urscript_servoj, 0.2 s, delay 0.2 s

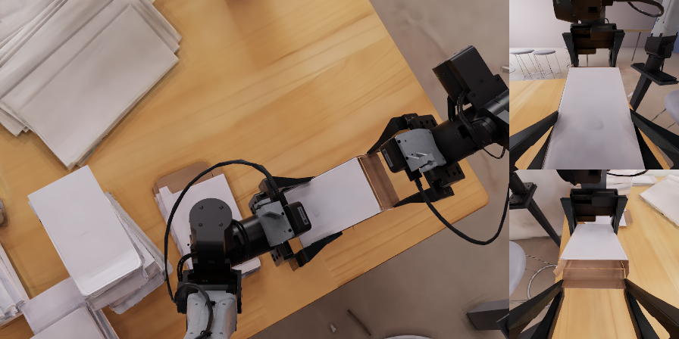R joints 3 96 57 -41 -50 -76, 303 -166 106, 8 77 -63, 99 -11 0, 82. L joints -31 126 59 43 64 21, 317 -58 82, -12 -98 -17, -99 12 0, 86. Camera 206 120 1264, 17 -11 -98, -52 -86 0
servoj([0.0461, 1.6699, 1.0017, -0.7159, -0.8739, -1.3269]) # right
rq_move(41) # right
servoj([-0.5438, 2.1921, 1.0297, 0.7548, 1.1206, 0.3708]) # left
rq_move(31) # left

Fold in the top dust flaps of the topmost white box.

servoj([0.0523, 1.6814, 0.9874, -0.6998, -0.8661, -1.3068]) # right
rq_move(50) # right
servoj([-0.5485, 2.1914, 1.0237, 0.7618, 1.1115, 0.3565]) # left
rq_move(39) # left
